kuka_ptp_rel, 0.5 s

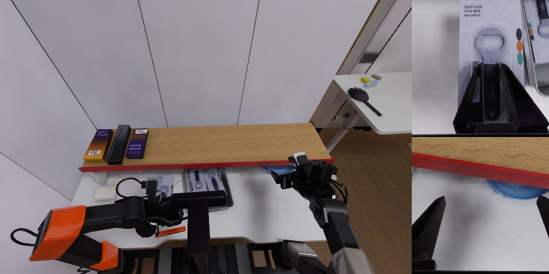R joints -10 59 -52 26 16 -10, 245 -321 205, 81 12 -57, 15 -99 1, 92. L joints -77 85 -67 53 48 -69, 183 142 159, 71 -2 -71, 1 -100 4, 17. Camera -106 -14 840, 64 -2 -77, -5 -100 -1

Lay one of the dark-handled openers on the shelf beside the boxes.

R: GRIP(93.0)
L: PTP_REL {A1 13.53, A2 -3.98, A3 -8.61, A4 0.37, A5 -4.65, A6 18.53}
L: GRIP(0.0)
